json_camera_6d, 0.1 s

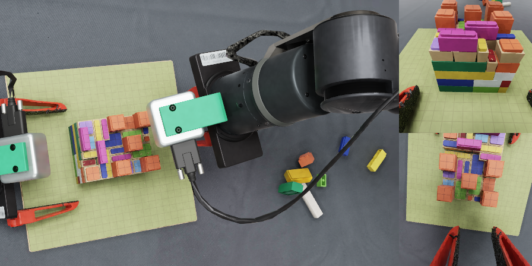R -12 -12 666, -60 16 79, -26 -97 0, 30. L -153 26 692, 72 -6 69, 14 99 -6, 98. Camera 704, 39 -11 -91
{"right": {"position": [-0.012, -0.012, 0.666], "rotation": [-0.760, 0.203, -0.617, -0.258, -0.966, 0.000], "gripper": 0.030}, "left": {"position": [-0.153, 0.026, 0.692], "rotation": [0.679, -0.143, -0.720, 0.144, 0.988, -0.060], "gripper": 0.098}}

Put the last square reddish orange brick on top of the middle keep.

{"right": {"position": [0.060, -0.005, 0.704], "rotation": [-0.682, 0.330, -0.653, -0.399, -0.916, -0.047], "gripper": 0.031}, "left": {"position": [-0.157, 0.029, 0.697], "rotation": [0.686, -0.147, -0.712, 0.151, 0.987, -0.059], "gripper": 0.098}}
